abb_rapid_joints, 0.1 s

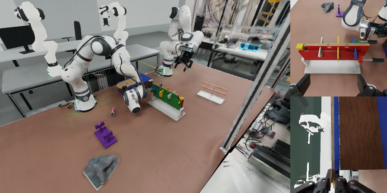R joints 46 38 -9 -129 57 78 -83, 77 -186 107, -97 25 0, 0 1 -100, 8. L joints -69 -18 37 -141 -48 146 91, 418 177 311, 5 -69 -72, -100 -7 0, 85. Camera 1050 -716 775, -63 52 -58, 64 77 0
T_ROB_R: MoveAbsJ [45.8,38.4,-9.0,-128.9,56.8,78.2,-82.7], vmax, fine, tool0;
T_ROB_R: g_MoveTo 7.9;
T_ROB_L: MoveAbsJ [-69.5,-17.5,36.9,-140.9,-47.5,145.6,90.7], vmax, fine, tool0;
T_ROB_L: g_MoveTo 85.0;

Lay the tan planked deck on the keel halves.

T_ROB_R: MoveAbsJ [46.0,34.0,-9.8,-131.1,56.6,76.9,-80.6], vmax, fine, tool0;
T_ROB_R: g_MoveTo 0.0;
T_ROB_L: g_MoveTo 84.8;
